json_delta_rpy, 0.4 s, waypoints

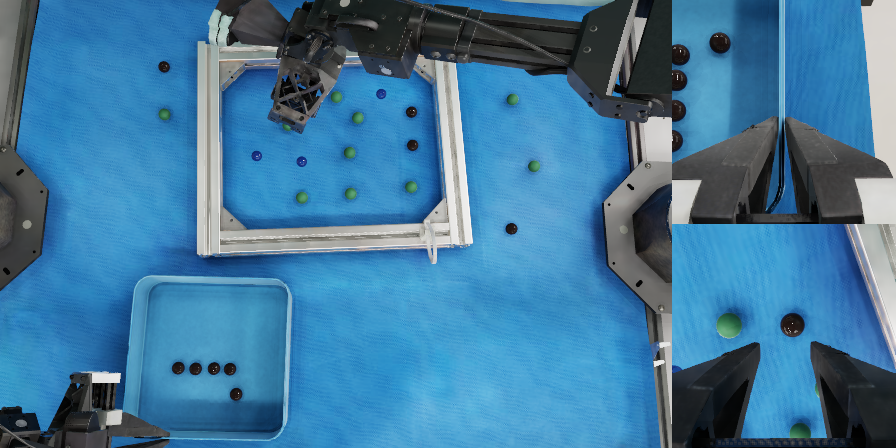R 184 41 52, 7 18 -98, 94 -34 0, 28. L -258 193 62, 0 -73 -68, -100 0 0, 3. Camera -159 11 791, 21 -3 -98, 2 -100 3

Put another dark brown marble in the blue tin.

{"right": {"position": {"x": 5.4, "y": 4.1, "z": -35.4}, "rotation": {"roll": -0.2, "pitch": 0.5, "yaw": -0.8}, "grip": 0.45}, "left": {"position": {"x": -0.1, "y": -0.1, "z": 0.0}, "rotation": {"roll": 0.0, "pitch": -0.1, "yaw": 0.0}, "grip": 0.00}}
